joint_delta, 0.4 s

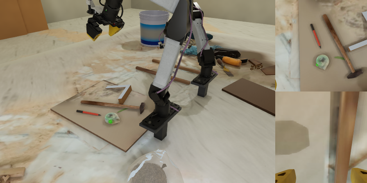R joints -33 132 96 -53 0 -36, 364 -473 95, 2 -1 -100, 5 -100 1, 55. L joints 14 77 98 -84 5 11, 271 286 426, 48 2 -88, 2 -100 -1, 94. Camera -366 872 649, 53 -69 -49, -79 -62 0

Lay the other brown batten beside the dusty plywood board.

R465564604436501463501 L500500500500500500501
